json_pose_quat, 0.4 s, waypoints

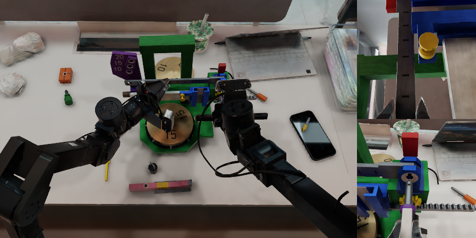R 438 -89 202, 86 14 -48, 16 -99 -1, 9. L 478 76 198, 80 -60 -1, 0 1 -100, 18. Camera 17 -5 862, 48 4 -88, 11 -99 1
{"right": {"position": [0.438, -0.089, 0.202], "rotation": [0.042, -0.858, -0.066, -0.507], "gripper": 0.009}, "left": {"position": [0.478, 0.076, 0.198], "rotation": [0.317, -0.317, 0.635, -0.630], "gripper": 0.018}}

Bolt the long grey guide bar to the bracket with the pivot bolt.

{"right": {"position": [0.441, -0.088, 0.202], "rotation": [0.044, -0.858, -0.065, -0.508], "gripper": 0.000}, "left": {"gripper": 0.003}}
